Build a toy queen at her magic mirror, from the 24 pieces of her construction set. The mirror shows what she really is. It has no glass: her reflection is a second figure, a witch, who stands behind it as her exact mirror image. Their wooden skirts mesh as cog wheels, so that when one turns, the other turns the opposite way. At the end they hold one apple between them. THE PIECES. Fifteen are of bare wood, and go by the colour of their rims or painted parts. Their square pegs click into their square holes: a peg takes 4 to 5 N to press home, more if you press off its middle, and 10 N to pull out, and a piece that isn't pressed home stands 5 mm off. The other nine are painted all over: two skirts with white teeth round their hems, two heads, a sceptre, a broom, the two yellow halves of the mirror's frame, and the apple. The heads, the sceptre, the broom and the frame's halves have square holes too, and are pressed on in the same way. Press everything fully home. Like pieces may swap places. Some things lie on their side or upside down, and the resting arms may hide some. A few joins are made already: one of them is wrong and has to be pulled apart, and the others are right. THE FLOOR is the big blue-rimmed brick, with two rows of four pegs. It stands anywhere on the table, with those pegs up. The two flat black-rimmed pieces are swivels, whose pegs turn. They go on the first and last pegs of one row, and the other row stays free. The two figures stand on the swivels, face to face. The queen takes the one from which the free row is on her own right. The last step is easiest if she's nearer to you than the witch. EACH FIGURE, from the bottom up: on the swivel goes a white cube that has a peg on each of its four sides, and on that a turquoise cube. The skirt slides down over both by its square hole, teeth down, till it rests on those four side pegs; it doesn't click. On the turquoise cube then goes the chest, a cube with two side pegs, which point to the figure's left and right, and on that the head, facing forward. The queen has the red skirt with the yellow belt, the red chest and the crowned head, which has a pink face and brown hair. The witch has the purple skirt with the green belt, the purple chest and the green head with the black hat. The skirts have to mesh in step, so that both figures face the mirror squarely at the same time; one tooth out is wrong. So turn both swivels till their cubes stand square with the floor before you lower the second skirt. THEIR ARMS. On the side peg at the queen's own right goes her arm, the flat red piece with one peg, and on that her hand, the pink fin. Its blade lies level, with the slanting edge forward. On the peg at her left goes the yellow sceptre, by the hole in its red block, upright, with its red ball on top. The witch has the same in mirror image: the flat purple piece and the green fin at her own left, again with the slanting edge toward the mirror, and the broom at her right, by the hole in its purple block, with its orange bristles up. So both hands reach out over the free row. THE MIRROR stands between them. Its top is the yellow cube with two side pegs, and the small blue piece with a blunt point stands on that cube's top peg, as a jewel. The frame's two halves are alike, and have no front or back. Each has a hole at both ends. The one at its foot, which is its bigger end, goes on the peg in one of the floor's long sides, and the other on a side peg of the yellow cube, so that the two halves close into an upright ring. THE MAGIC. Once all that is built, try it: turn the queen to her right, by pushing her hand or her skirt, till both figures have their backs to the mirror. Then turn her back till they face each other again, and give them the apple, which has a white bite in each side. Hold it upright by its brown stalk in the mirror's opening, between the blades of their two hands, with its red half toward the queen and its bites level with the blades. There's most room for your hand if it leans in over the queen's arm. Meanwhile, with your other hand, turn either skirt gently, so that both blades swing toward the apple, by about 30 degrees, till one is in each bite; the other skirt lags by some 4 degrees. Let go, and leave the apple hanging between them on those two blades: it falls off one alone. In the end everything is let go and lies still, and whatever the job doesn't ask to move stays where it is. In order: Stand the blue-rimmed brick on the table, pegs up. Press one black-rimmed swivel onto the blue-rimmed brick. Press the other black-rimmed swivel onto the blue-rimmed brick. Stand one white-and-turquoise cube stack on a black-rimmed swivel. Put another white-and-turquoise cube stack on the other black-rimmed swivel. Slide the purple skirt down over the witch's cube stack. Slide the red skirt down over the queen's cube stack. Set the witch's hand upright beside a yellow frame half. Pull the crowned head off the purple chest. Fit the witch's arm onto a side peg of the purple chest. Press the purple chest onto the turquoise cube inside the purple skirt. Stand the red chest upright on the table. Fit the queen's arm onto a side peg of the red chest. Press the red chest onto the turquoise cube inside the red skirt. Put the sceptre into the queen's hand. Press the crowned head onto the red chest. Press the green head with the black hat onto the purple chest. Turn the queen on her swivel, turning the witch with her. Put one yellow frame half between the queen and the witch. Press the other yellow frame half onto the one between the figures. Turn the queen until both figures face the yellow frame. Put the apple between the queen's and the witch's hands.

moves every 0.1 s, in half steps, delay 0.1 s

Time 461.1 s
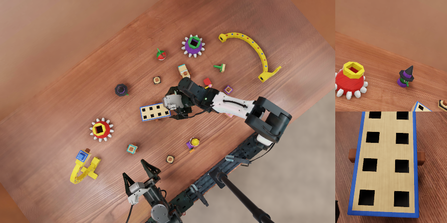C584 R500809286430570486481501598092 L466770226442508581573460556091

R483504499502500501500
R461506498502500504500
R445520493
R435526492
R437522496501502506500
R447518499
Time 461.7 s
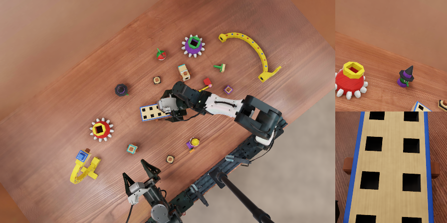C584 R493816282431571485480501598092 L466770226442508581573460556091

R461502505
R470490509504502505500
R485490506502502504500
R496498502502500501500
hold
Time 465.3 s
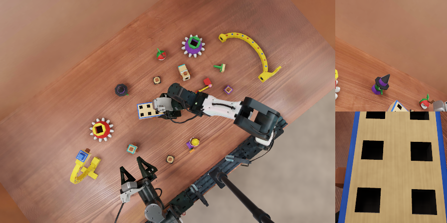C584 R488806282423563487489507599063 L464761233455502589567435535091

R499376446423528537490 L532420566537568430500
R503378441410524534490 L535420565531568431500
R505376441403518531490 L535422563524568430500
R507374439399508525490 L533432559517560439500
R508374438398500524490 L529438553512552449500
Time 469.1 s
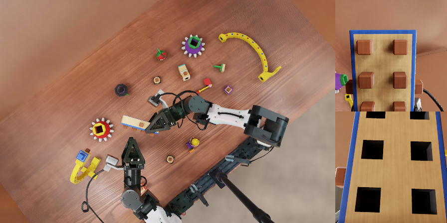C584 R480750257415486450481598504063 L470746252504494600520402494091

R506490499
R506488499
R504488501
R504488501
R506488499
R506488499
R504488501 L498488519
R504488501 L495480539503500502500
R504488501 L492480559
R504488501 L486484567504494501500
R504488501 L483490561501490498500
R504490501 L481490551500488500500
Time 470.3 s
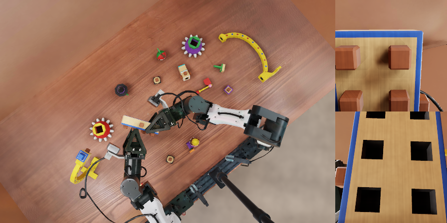C584 R480750257415485450480598504063 L472746264510495599519402493091

R503490500 L481484528503488502500
R503492500 L485486513503490502500
R503492500 L489502501500492503500
R503492500 L491514498497494500500
R503492500 L491514498497494500500
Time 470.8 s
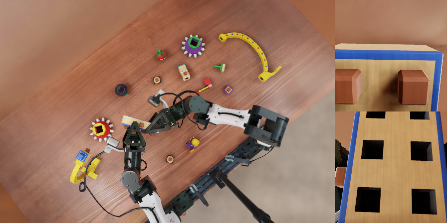C584 R480749257415485450480598504063 L471745267508494600519402493091

R503492500 L491514498497494500500
R503494500 L491514498497494500500
L491514498497494500500
L491514498497494500500
L494512498497494500500
L494512498
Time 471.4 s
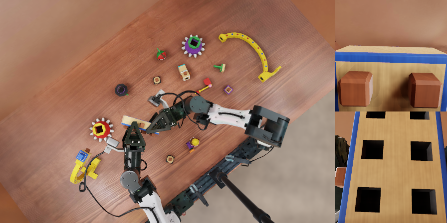C584 R480748257415484450479598505063 L471746267506495600519402494091

L497510498
L498508499
L498508499
L501508498
L501508498
L501508498
L501506498
L501506498
L501506498
L501506498
L501504498
hold
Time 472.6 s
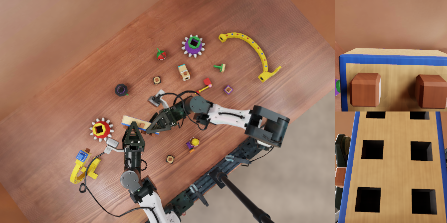C584 R481748257415484450479598505063 L470747267505495600519402494091

hold
L501502498500500500460
L500504500500500500460
L500504500500500500460
L500506500498500499460
L500506500498500499460
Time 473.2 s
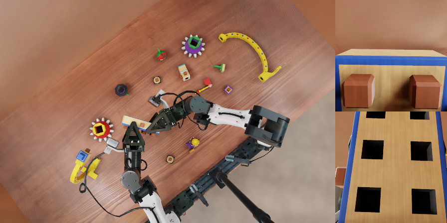C584 R481749257415485450480598504063 L470746267505495600519402494063

L500506500498500499460
L498506499
L498506499
L498506499
L500506500
L500506500
L500506500
L500506500
L498506499
L500506500
L500506500
L498506499
L500506500
L500506500
L498506499
L500506500
L500506500
L500506500
L500506500
L500506500
L500506500
L500506500
L500506500
L500506500
L500506500
L500506500
R499498502500500500521 L500504500
R499498502500500500521 L500504500
R500498500500500500518
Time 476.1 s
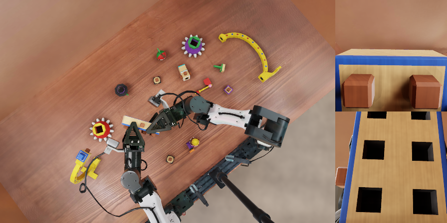C584 R481748257415484450479598505083 L470748266505496600518402495063

L500488500
L500488500
L500488500
R509494507500500500500 L500488500
R522488514500502503500 L500488500
R540492521 L500488500
R554498532 L500488500
R564498552500506503500 L496488499
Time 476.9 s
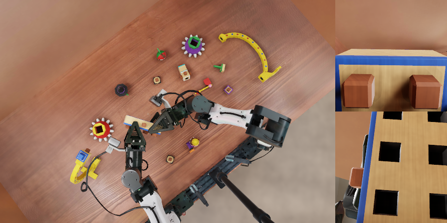C584 R484748258416484449478597506084 L473748267509496600518402495063

R565498566500510500500 L486490499502494501490
R563488585500516500500 L490484500498490506490
R559480599500522503500 L496478502494488511490
R548474614499526502500 L513490510482488516490
R535478624497528498500 L525500520474492520490
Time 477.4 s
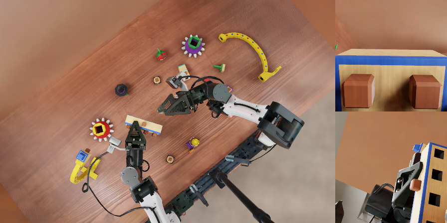C584 R496739278411478461470594516084 L472756267505511599514401510063

R529478622495528496500 L536540528455498526490
R528472613498526499500 L534572531441500530490
R521486587495520496500 L533580533437506539490
R514500569492516494500 L527576534439510546490
R505512539492508494500 L524566534442518551490
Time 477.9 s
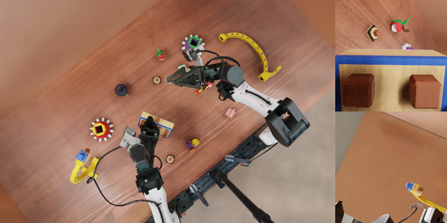C584 R503733300405476478472593524084 L484782268507561579526423558063

R500514523492502494500 L522562537444524553490
R496536512487500490500 L521562539445530554490
R493556512483500486500 L521564539447534552490
R494556511483500486500 L520564536451538550490
R494556511483500486500 L519562535453540547490
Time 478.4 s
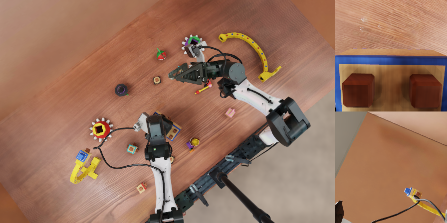C584 R503732301405476480472593525084 L492803269500593537558470576063

R494556511483500486500 L514556534464534540490
R494556511483500486500 L509552535474530533490
R494556511483500486500 L502550517484518523490
R494550511484500488500 L498550499491512515490
R495538509487500490500 L497532500497506510490
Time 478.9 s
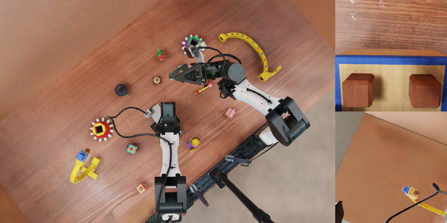C584 R503736302404479481475595521084 L495818270489598515574498567063

R498520506494500495500 L498522499499504507490
R499510504 L502512501
R498510503 L503512500
R499510502 L502510501
R499510502 L503508502
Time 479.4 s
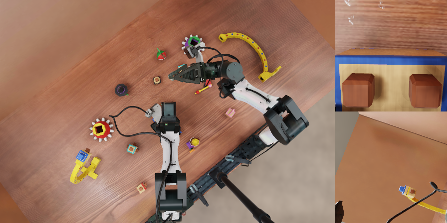C584 R503738302404480481476595519084 L494820270487598515575500566063

R499510502 L503508502
R499510502 L503508502
R499510502 L503508502
R499510502 L503508502
R499508502 L503508502
R499504502 L503508502
L503508502
L503508502
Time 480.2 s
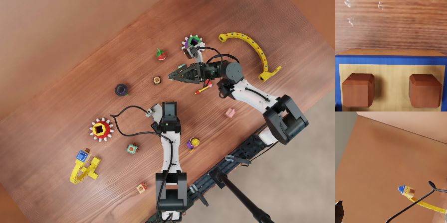C584 R502739302404480481477596518084 L494820270485598515575501566063

L503508502
L503508502501498498514
L503508502501498498513
L503506500500498500511
hold
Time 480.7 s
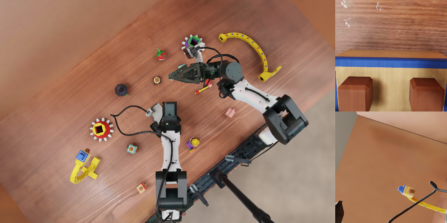C584 R502739302404481481477596518084 L494821270485598515575501566075

L503496500
L503496500
L503454515510500500500
L504412531520500500500
L507392523520498498500
L511378519521496496500
L516398477512486491500
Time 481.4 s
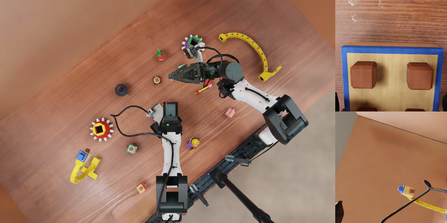C584 R502739302404481481477596518084 L495813269485598516576500566075

L519424434500478487500
L519442398496460479500
L521456375494448472500
L526474366492438471500
L528490367492432468500
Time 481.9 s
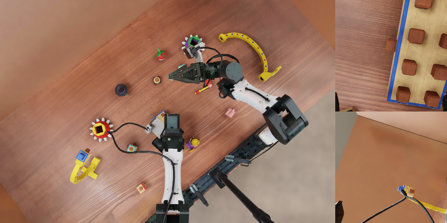C584 R502739302404481481477596518084 L498802248491599507560500580075

L527510387492438471500
L525522406494444475500
L518522441496458482490
L513518464498470486490
L508506486503480490495
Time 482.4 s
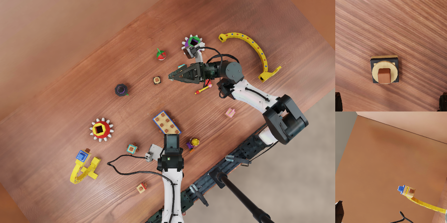C584 R502739302404481481477596518084 L501807230500600498534502594066

L506498495503486492500
L505498496501492493500
L504502495501494493500
L505502496501494493500
L504502495499494494500
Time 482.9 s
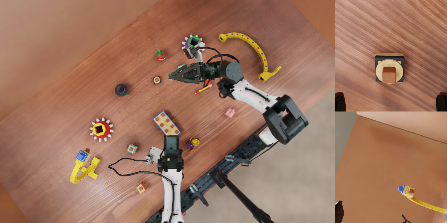C584 R502739302404481481477596518084 L502808229501600497531502595066

L502500497499494494500
L502500497499496494500
L502500497499496494500
L504500498499496494500
L504500498499496494500
L504498498499496494500
L504498498502496494500
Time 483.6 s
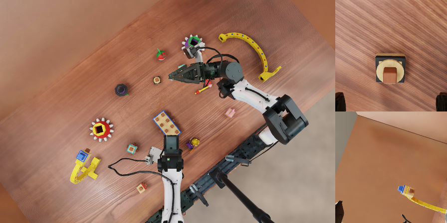C584 R502739302404481481477596518084 L502808229501600497530503595066

L504498498502496494500
L504498498502496494500
L504498498502496494500
L504498498502496494500
L502498497501496493500
L502498497501496493500
L504498498
L504498498
L504498498
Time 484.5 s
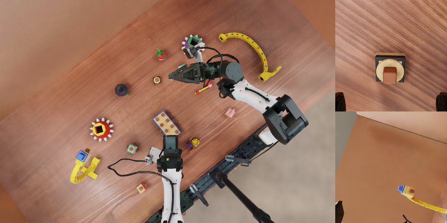C584 R502739302404481481477596518084 L502809229503600497530502596066

L503498500
L501498498
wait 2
L501498498
L501498498
L503498500
L503498500
hold
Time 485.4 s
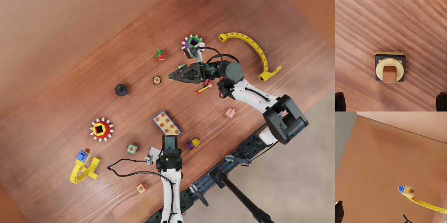C584 R502739302404481481477596518084 L502809229504600497529502596066

L502518497499502502500
L505536494
L505556491
L504566488
L503560490
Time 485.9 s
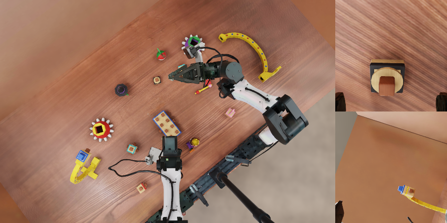C584 R502739302404481481477596518084 L502816229504600499529500596066

L503550490
L503530492
L502516494
L504506498499502502500
L503502500
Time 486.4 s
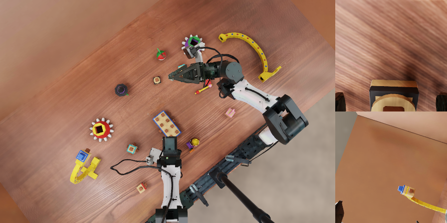C584 R502739302404481481477596518084 L502822228504600497529501596066

L503502500
hold
hold
hold
hold
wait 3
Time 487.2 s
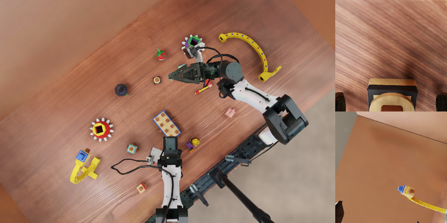C584 R502739302404481481477596518084 L503822228504600497530502596066

hold
L499500502502500501460
L499500502502500501460
L499500502502500501460
L497500500502500501470
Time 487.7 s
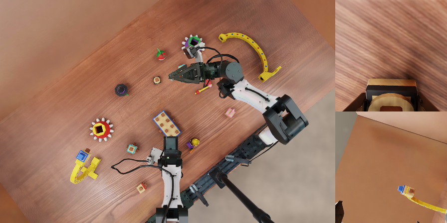C584 R502739302404481481477596518084 L503822228504600497530502596031

L497500500502500501471
L498500499502500501471
hold
hold
hold
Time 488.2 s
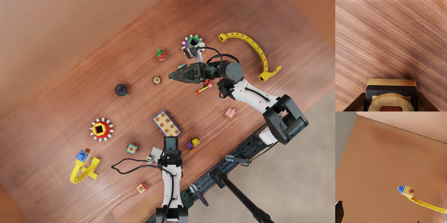C584 R502739302404481481477596518084 L503822228504600498530501596030

hold
hold
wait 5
L499478517506500502490
L501454534513500500490
L498434549514504498490
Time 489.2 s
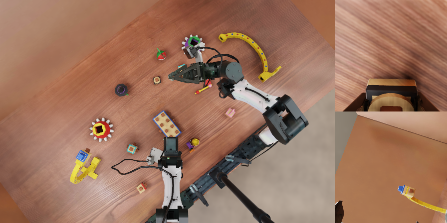C584 R502739302404481481477596518084 L503821227503600498530501595030

L494420563514508498490
L488418584510518497490
L481422596505526496490
L471428622504538495490
L467436634504546495490
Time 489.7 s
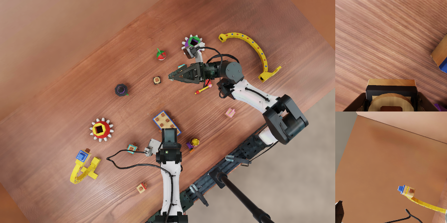C584 R502739302404481481477596518084 L500806241503600498538500592030

L464450647506552495490
L465462650508554493490
L466488628505552494490
L468508609504548495490
L477524576502540497490
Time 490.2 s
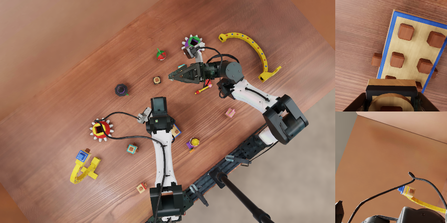C584 R502739302404481481477596518084 L492801266502600498563500578030

L481534556502532497490
L490540520497522498490
L492544501494514498490
L492530497495508496490
L494524495495504496490
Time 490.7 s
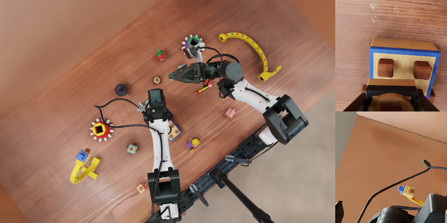C584 R502739302404481481477596518084 L491808269502600495573502568030

L492514504
L492510507
L494510508
L494508508
L493506509
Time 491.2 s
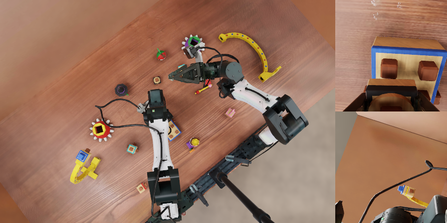C584 R502739302404481481477596518084 L491808269502600495573502568030

L493506509
L493506509
L494506511
L493506509
L493506509
L493506509
L493506509
L493506509
L496502512
L499496512
L503494510
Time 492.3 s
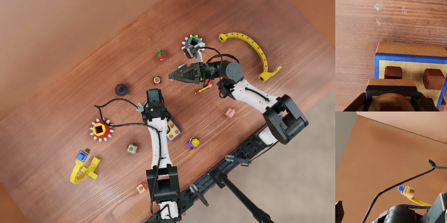C584 R502739302404481481477596518084 L489810270502600494573503568030

L502496507
L502496507
L502496507
L502496507
L502496507
L502496507
L502496507
L504496505
L502498504
hold
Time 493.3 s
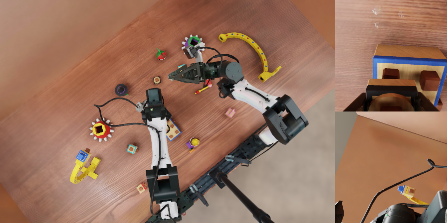C584 R502739302404481481477596518084 L489809270502600495573502568030

hold
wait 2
L502502504503504500490
L499504507503508502490
L499508504500508503490
L500512503499506502490
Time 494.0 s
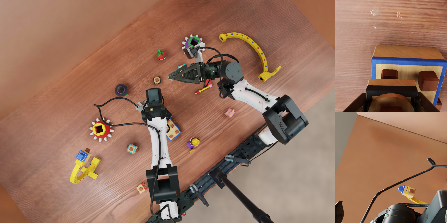C584 R502739302404481481477596518084 L489809271502600495575502566030

L502514501
L502512501
L502512501499502502490
L502514497
L502518494494502501490
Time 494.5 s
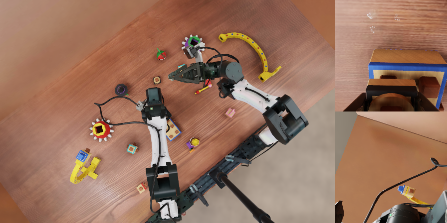C584 R502739302404481481477596518084 L489811271502600494576502565030

L502518494
L500500500500500500490
L500500500
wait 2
L500504497
L501508496497500500490
L495510494496500502490
L491510493496500505490
L490510490495498504490
L489510484492498504490
L486510492496498505490
L486512499499498507490
L486512499498498506490
L484512495498498506490
L482512494498498506490
L481514488495498506490
L482514481492498507490
L480514480491496505490
L487514485492498504490
L491516493496498502490
L492516494
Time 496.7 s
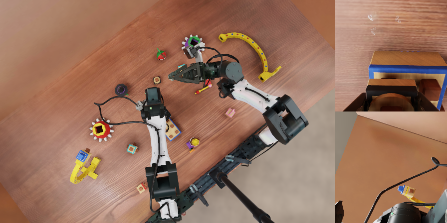C584 R502739302404481481477596518084 L489811271503600494576502565031

L497518490
L503518490496500499490
L501518488
L501518488
L501518488
L500518490
L500518490
L500518490
L501518488
L501518488
L501512493
L501508496497500500490
L500508497
L496508495496500502490
L493510492495500504490
L491510488495500504490
L489510484492498504490
L489512489494498505490
L485512496498498506490
L484512501499498507490
L482512496498498506490
L481512495497498508490
L481514488495498506490
L481514482492498507490
L482514478489498507490
L485514483492498504490
L490516490495498504490
L495516494497498500490
L501516493
L506506495498500499490
L505506494
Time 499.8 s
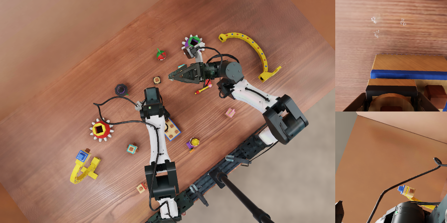C584 R502739302404481481477596518084 L488813271503600493575503566030

L505506494
L505506494
L505506494
L505506494
L505506494
L505506494
L503506492
L502504494
L502502494
L502502494
L502502494
L502502494
L502502494
L502502494
L502502494
L502502494
L501500496
L501500496
hold
L498502499505500504490
L498504499511500506490
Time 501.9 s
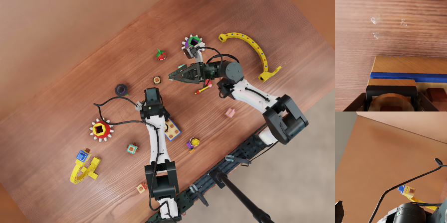C584 R502739302404481481477596518084 L488814271503600493575502566030

L501506493506500505490
L500512490
L501514488
L501518486494500501490
L504524482493500502490
